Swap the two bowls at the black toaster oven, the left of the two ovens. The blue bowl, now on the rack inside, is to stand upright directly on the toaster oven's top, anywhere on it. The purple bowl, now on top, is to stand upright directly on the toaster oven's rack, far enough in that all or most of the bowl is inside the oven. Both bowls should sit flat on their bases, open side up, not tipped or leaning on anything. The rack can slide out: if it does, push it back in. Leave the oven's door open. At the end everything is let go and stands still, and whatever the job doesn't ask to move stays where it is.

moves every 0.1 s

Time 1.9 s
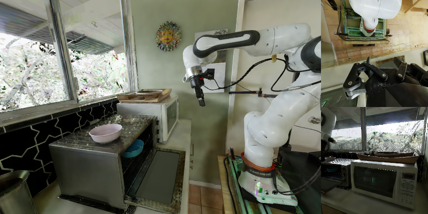C513 R555541408516592465459474413088e645484371

R488504493501507503460
R476508485501514507460
R465512478502521510460
R462513474502524511460
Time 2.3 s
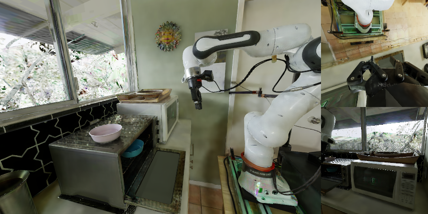C513 R547543405507593465450472418060e645484370

R464513473502525512468
R465513473502526513477
R466513474503527513488
R466513474503527513500
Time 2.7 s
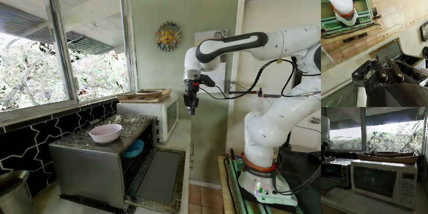C513 R534547397488594467435467431032e649487365

R466513475503527513500
R466514476503527513500
R466514477502527513500
R467514478502527513500
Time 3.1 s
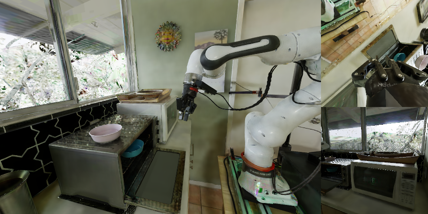C513 R522551389469592475425460448032e653491359

R467513479502527512500
R467513480503527512500
R467513481503527512500
R466513482503527512500
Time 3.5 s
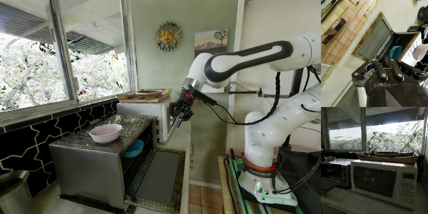C513 R510556381454588486419452466032e654493353

R466512483502527513500
R466512484502526513500
R465512484502526512500
R463512484502526512500
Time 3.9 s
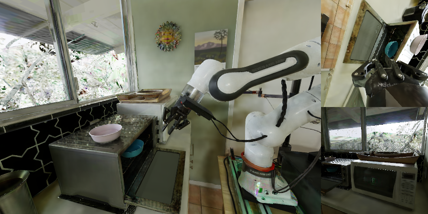C513 R499559374442581502420442485032e651495346

R461513484501526512500
R459513483501526512500
R457512482500526512500
R455510480500525512500
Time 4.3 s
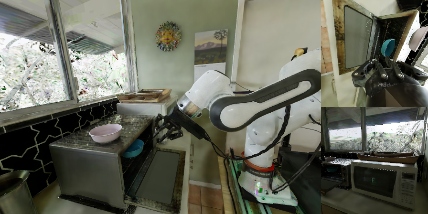C513 R491564369436574518424434501032e644497336

R465505486499518509500
R477500494499511505500
R488494500499506503500
R493492501499503503500
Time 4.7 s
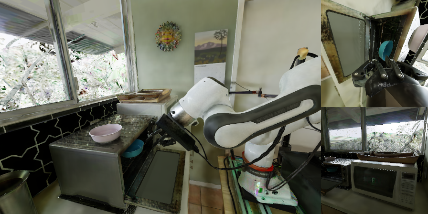C513 R483566366435571527429430511032e636501327

R496493500499502502500
R497494500
R497495501
R498497501
